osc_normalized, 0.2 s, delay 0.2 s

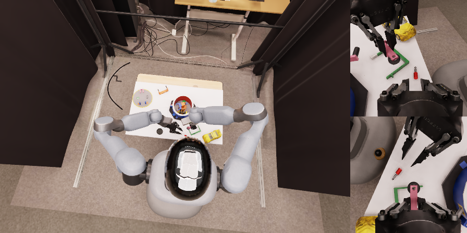R 362 -65 76, -1 0 -100, 91 42 -1, 14. L 317 6 50, -15 -67 -73, -98 22 0, 24. Camera -1 42 1400, 31 2 -95, 10 -99 1

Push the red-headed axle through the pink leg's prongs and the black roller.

[0.000, 0.000, 0.000, 0.000, 0.000, 0.000, 1.00, -0.005, -0.017, -0.014, -0.006, -0.002, -0.018, 0.54]
